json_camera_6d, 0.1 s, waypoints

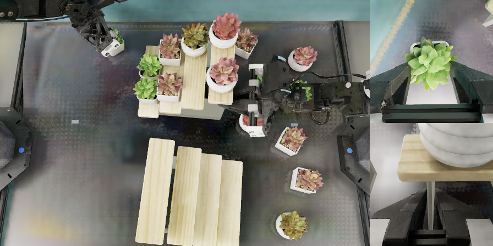R 84 -49 735, -93 3 37, 8 -95 29, 7. L -195 -223 848, 27 7 96, 58 78 -22, 43. Camera 811, 2 -29 -96
{"right": {"position": [0.084, -0.049, 0.735], "rotation": [-0.362, -0.298, -0.883, 0.080, -0.954, 0.288], "gripper": 0.007}, "left": {"position": [-0.195, -0.223, 0.848], "rotation": [0.767, -0.618, -0.175, 0.580, 0.783, -0.223], "gripper": 0.043}}

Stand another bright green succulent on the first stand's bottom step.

{"right": {"position": [0.083, -0.048, 0.735], "rotation": [-0.365, -0.295, -0.883, 0.084, -0.955, 0.284], "gripper": 0.000}, "left": {"position": [-0.191, -0.221, 0.841], "rotation": [0.776, -0.607, -0.173, 0.569, 0.791, -0.224], "gripper": 0.000}}
